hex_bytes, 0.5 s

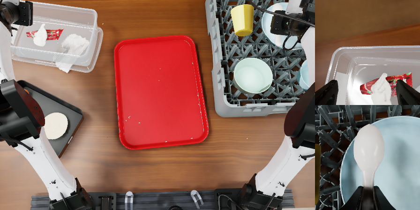R 398 731 507, 5 80 60, 99 2 -11, 12. L -424 708 541, -11 69 72, 97 22 -7, 61. Camera 891, 1 95 30, 100 -1 0

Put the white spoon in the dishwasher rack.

83196B8747CD7C880EFFF8467EF7A67F17F780353F
